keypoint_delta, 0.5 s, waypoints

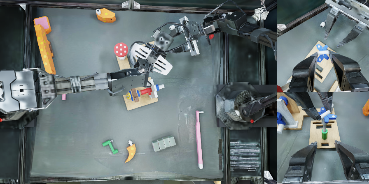R 167 773 229, -82 51 -27, -31 1 95, 40. L 113 730 205, 35 71 61, 85 2 -52, 25. Camera 846, 6 100 5, 100 -6 0

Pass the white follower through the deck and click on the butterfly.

R500500500501500495499500504 L498510498478500510520502484
